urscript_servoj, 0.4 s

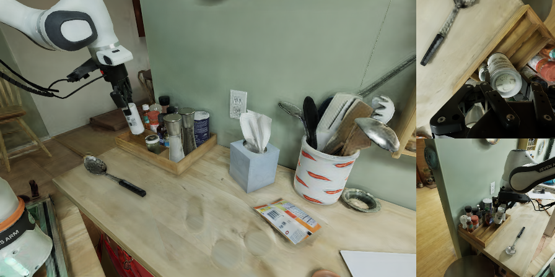R joints 3 -31 17 -151 11 132 47, 396 148 217, 16 4 -99, 57 81 13, 50. Camera 178 -556 478, 55 67 -50, 77 -64 -2
servoj([0.0550, -0.5412, 0.2981, -2.6325, 0.1899, 2.3002, 0.8157])
rq_move(111)

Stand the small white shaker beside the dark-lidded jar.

servoj([0.0470, -0.4270, 0.3432, -2.6391, 0.1858, 2.4394, 0.8670])
rq_move(225)
